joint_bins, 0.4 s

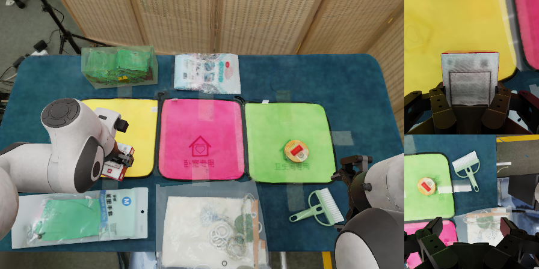R joints 1 -42 0 -153 0 113 46, 336 -246 310, 3 1 -100, -100 0 -3, 85. L joints 15 6 -10 -149 2 155 -30, 435 287 70, 0 -1 -100, -20 -98 1, 58. Camera 252 13 824, 36 3 -93, 9 -100 0

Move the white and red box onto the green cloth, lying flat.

128 128 128 128 128 128 128 255 97 148 118 160 138 115 79 53
